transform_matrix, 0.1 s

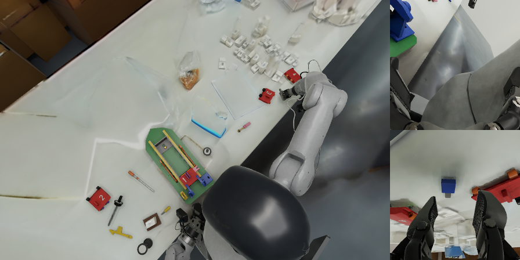R 194 -741 58, 22 -9 -97, 49 87 3, 48. L 121 47 120, 13 -99 -3, -65 -11 76, 120. Camera 209 44 1186, 20 -22 -95, -74 -68 0
right matrix: -0.844 0.490 0.220 0.194 0.482 0.871 -0.091 -0.741 -0.236 0.029 -0.971 0.058; gripper: 0.048
left matrix: 0.752 -0.646 0.134 0.121 0.083 -0.109 -0.991 0.047 0.654 0.756 -0.028 0.120; gripper: 0.120

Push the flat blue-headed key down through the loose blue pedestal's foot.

right matrix: -0.834 0.504 0.224 0.193 0.487 0.864 -0.129 -0.763 -0.258 0.002 -0.966 0.056; gripper: 0.049
left matrix: 0.752 -0.645 0.134 0.121 0.083 -0.110 -0.990 0.047 0.654 0.756 -0.029 0.120
